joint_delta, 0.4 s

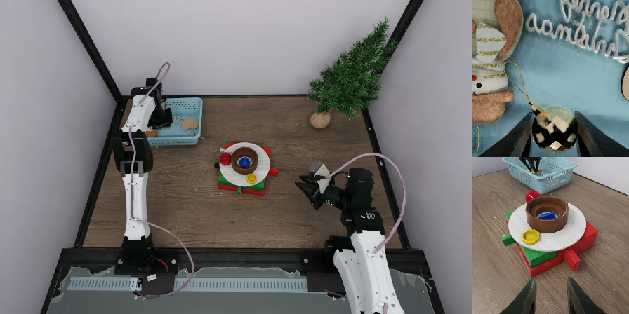R joints -4 31 26 -29 -48 -28, 206 -194 189, 60 70 -38, 76 -65 0, 24. L joints 1 147 137 -68 0 -10, 542 318 50, 20 2 -98, 19 -98 2, 30. Camera -168 -8 952, 52 2 -85, 0 -100 -2

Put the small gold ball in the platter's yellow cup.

R500500500500500500501 L496333387552509491497
